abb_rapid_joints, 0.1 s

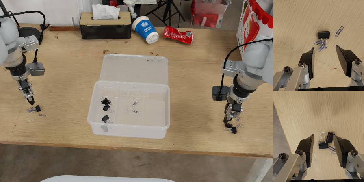R joints 63 65 -134 70 72 -12 -54, 591 -306 82, 7 4 -100, 98 -20 6, 34. L joints -48 -69 134 -40 -78 23 68, 648 375 66, 0 0 -100, -84 -54 0, 35. Camera 8 -15 865, 66 1 -75, 4 -100 1
T_ROB_R: MoveAbsJ [63.0,65.4,-134.4,69.8,71.5,-12.4,-54.1], vmax, fine, tool0;
T_ROB_R: g_MoveTo 34.3;
T_ROB_L: MoveAbsJ [-47.6,-68.8,134.3,-39.9,-78.3,23.5,67.7], vmax, fine, tool0;
T_ROB_L: g_MoveTo 34.6;

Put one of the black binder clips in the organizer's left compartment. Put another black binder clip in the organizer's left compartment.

T_ROB_R: MoveAbsJ [61.2,64.9,-135.5,66.4,69.4,-9.6,-57.0], vmax, fine, tool0;
T_ROB_R: g_MoveTo 35.6;
T_ROB_L: MoveAbsJ [-47.7,-69.3,135.9,-40.0,-80.1,22.8,67.5], vmax, fine, tool0;
